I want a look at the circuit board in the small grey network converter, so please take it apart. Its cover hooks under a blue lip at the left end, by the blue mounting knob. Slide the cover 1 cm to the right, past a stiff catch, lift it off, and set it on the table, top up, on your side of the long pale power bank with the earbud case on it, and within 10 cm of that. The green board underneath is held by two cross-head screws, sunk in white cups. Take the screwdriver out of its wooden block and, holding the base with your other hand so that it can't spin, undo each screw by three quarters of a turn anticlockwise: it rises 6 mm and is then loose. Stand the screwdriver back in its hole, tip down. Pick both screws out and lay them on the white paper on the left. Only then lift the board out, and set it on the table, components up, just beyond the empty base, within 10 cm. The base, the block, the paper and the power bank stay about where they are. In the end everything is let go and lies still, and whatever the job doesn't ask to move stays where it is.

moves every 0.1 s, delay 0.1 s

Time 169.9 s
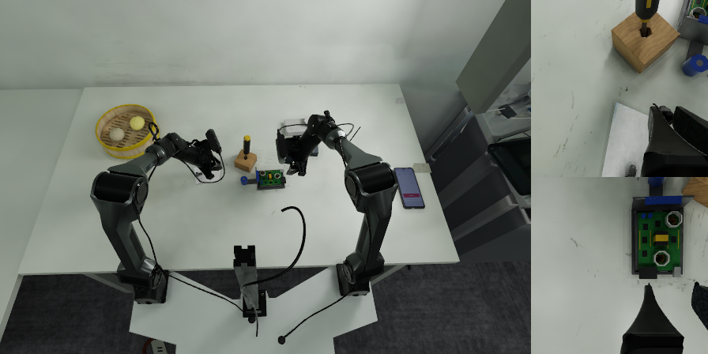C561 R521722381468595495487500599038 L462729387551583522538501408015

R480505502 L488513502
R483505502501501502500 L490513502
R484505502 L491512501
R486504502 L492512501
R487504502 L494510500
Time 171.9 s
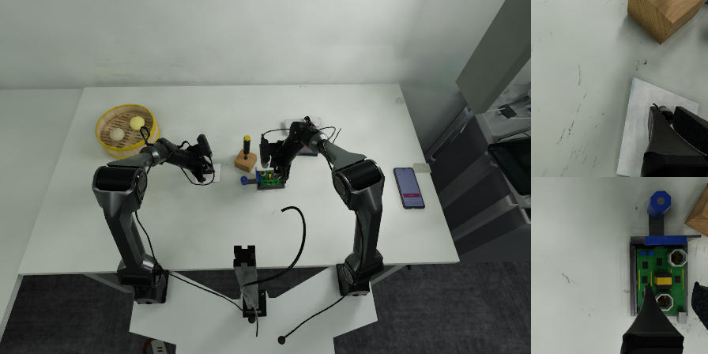C561 R511727381467594497488499599038 L455738389552583521538500408015

hold
L500500500499500500514
L500500500499500500509
L500499500500500500506
hold
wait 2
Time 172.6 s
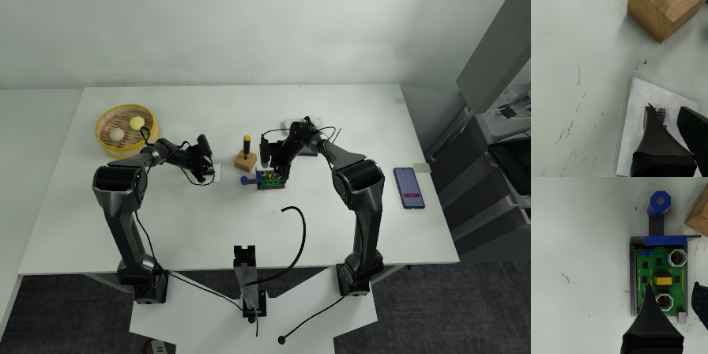C561 R511727381467594497488499599038 L455738389552583521538500408024

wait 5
R499504500
R498508500
R497515500 L500497500
R496522500500501500500 L500495500
R496522498 L499485499
R497519498 L499475498
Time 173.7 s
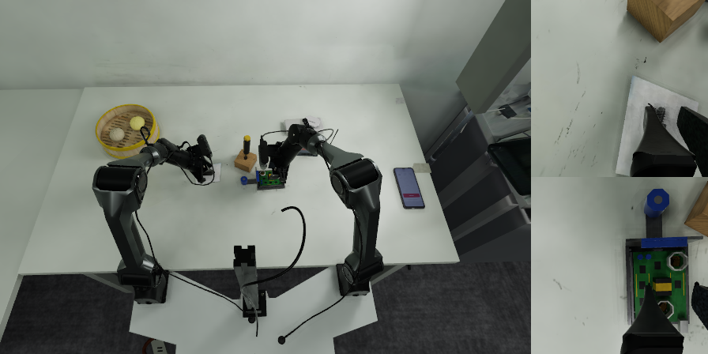C561 R509732382466594498490499600038 L455737388552583520538499408024

R499512497 L492467493
R500506497 L485463487
R501504497 L485470487
R501503496 L484477484
R501503496 L484484482
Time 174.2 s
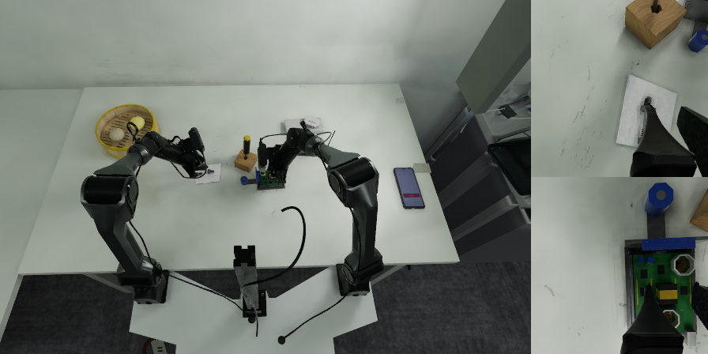C561 R509735382466594498490498600038 L450724386552582522538501408024

R501503496 L484487482
R500502497 L486489485
R500501498 L489491487
L493493489
L494495490
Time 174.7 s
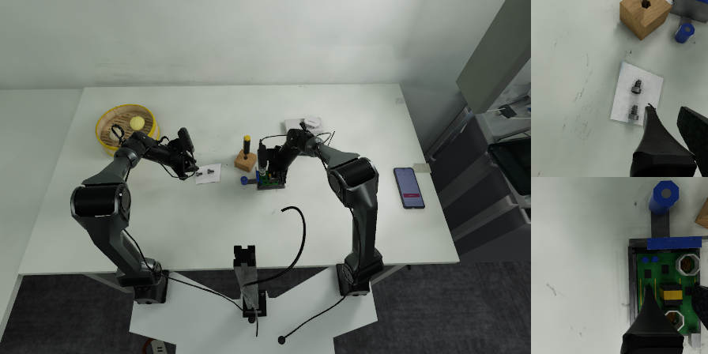C561 R509735381467594497489499599038 L445719381552583522539500408024

L495495491
L495496492
L495495492
L495496492
L497497493
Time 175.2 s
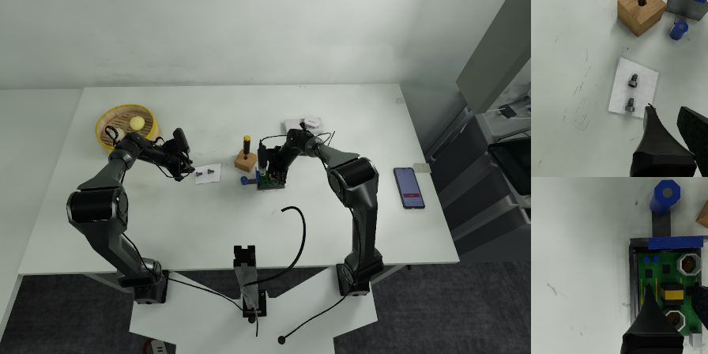C561 R509735381467594497489499599038 L442717378552583522539500408024

L499499494
L500500496
L501500497
L501500497
L501500497
L501500497
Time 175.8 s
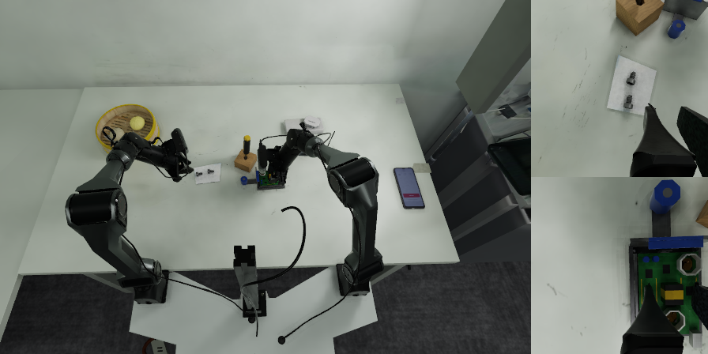C561 R509735381467594497489499599038 L442716378552583522539500408024

hold
hold
hold
hold
R500500500500500500462
R500500500500500500462
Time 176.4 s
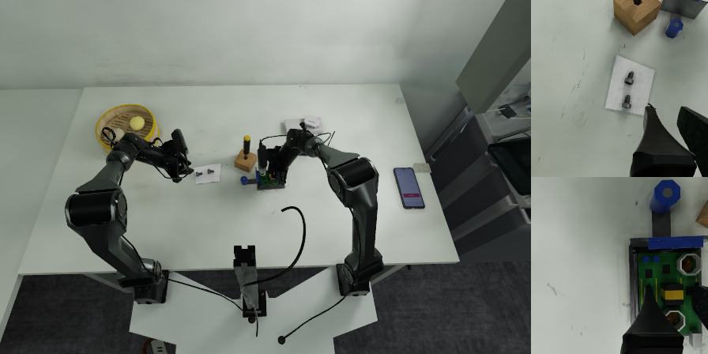C561 R509735381467594497489499599023 L442716377552583521538500408024

R500500500500500500478
R500500500500500500485
R500500500500500500485
R500500500500500500485
R500498500
R500495500
R503492500
R506488501
R509482502
R511477501
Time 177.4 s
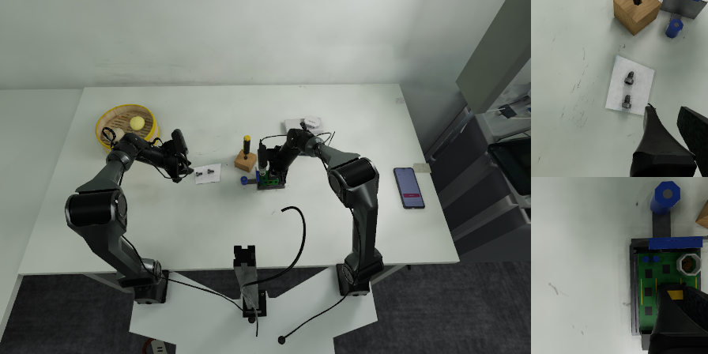C561 R509734380466594497489499599015 L442716377552583521538500408024

R512476512
R511476522
R511483535
R511493541
R510500537
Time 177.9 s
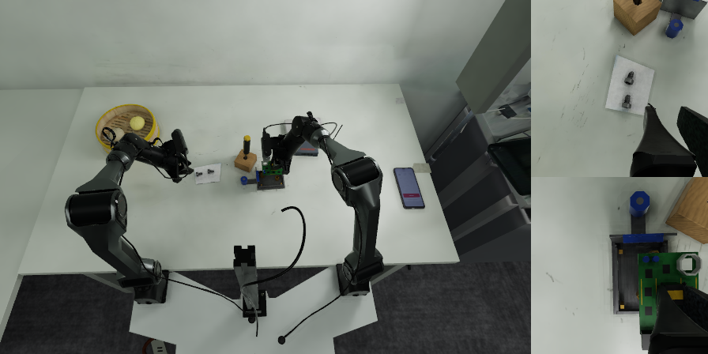C561 R512727390465594498489498599015 L442716377552583521538500408024

R507509531
R503515526
R502516522
R502516516
R502513511
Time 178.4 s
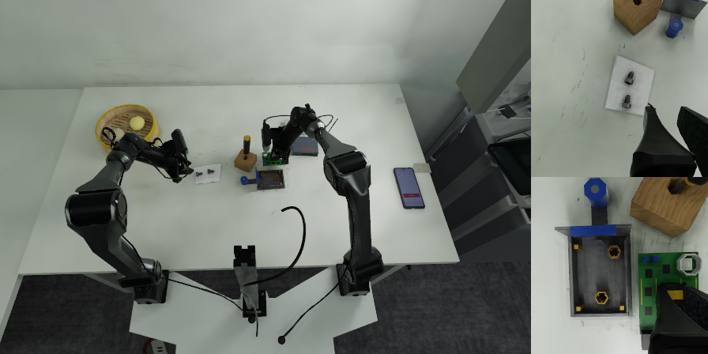C561 R511733400465594497490499599016 L442716377552583521538500408024

R502511509
R501508509
R501506509
R501505509
R501505508
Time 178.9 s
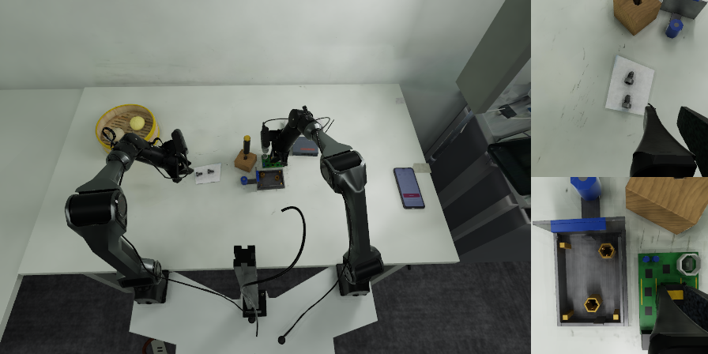C561 R511738401466594495489502599016 L442716377552583521538500408024

R501506507
R502504506
R502502505
R502501504
R502501503
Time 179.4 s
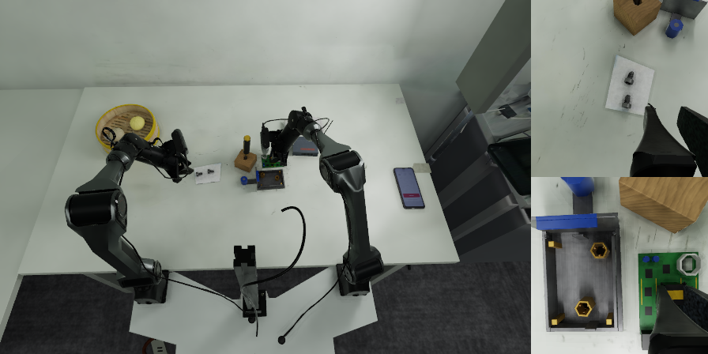C561 R511740402466594496489500599016 L442716377552583521538500408024

R502501503
R502501503
R502501503
R502501503
R502501502
R502501502
R502501501
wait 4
R500500500500501499525
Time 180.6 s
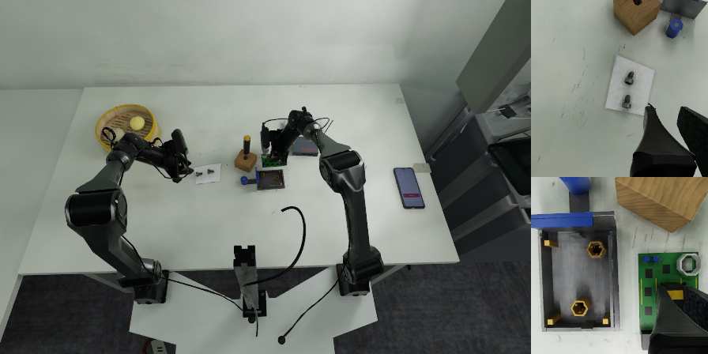C561 R511740402466594497489499599016 L442716377552583521538500408024

R500500500500501499525
R500500499500501500518
R498498499
R498497499
R498497499
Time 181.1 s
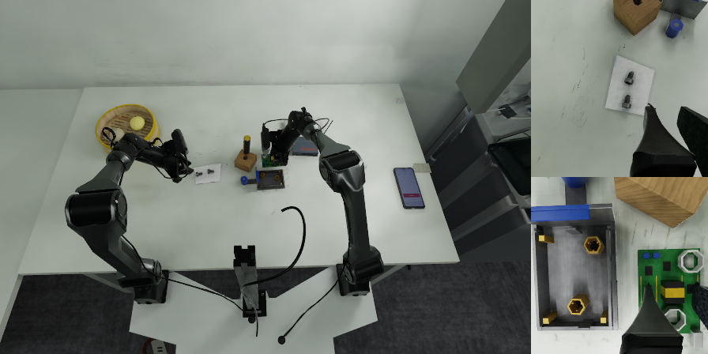C561 R512741403467594497489499599038 L442716377552583521538500408024

R498497498
R498492498
R498487499
R503475497500500502500
R509464495500499504500
R520455490499499508500
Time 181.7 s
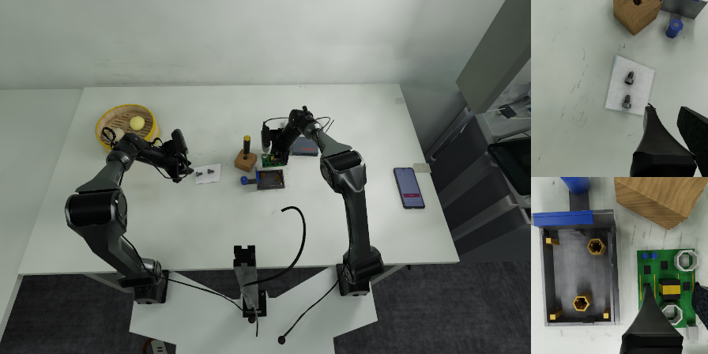C561 R513735402466594499490498600038 L442716377552583521538500408024

R529453485499499511500
R527463485499498510500
R521473487499498508500
R510486491499498505500
R503494493498497502500
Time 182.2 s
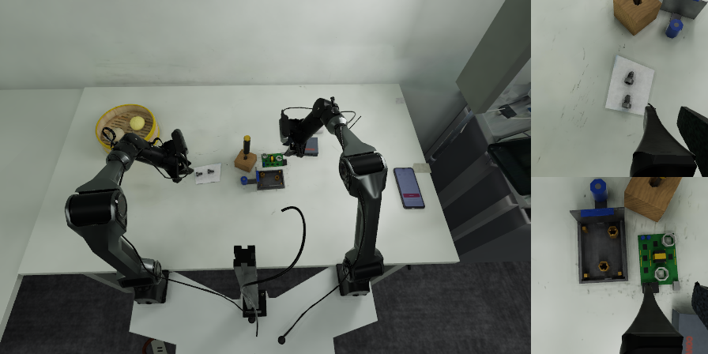C561 R523721400455589499492497600038 L442716377552583521538500408024

R499498495499497501500
R498499496
R497499497
R497499497
R498499497
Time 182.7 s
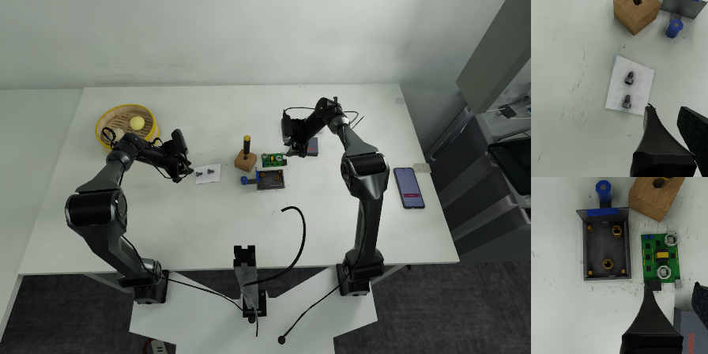C561 R523720399455589498491498600038 L442716377552583521538500408024

R499499498
hold
hold
hold
hold
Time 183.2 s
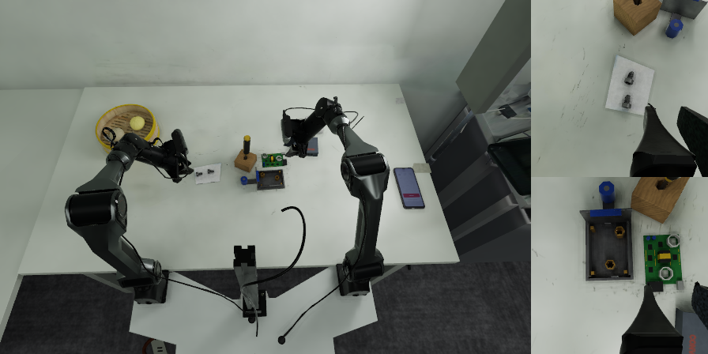C561 R523720398454589497490498599038 L442716377552583521538500408024

hold
hold
hold
hold
hold
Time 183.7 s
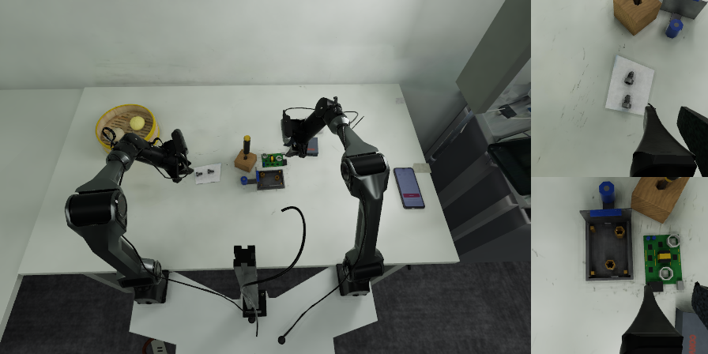C561 R523720398454589497490498599038 L442716377552583521538500408024

hold
hold
hold
hold
hold
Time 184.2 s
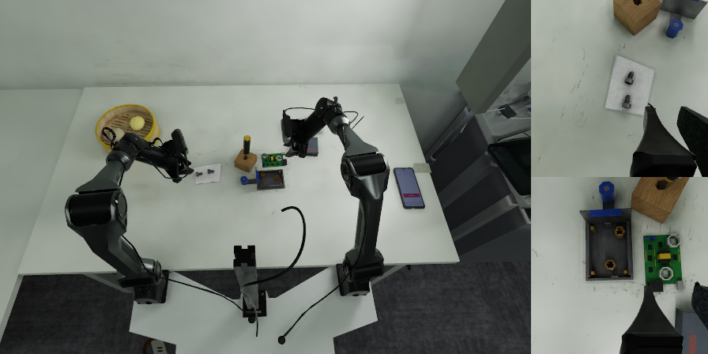C561 R523720398454589497490498599038 L442716377552583521538500408024

done
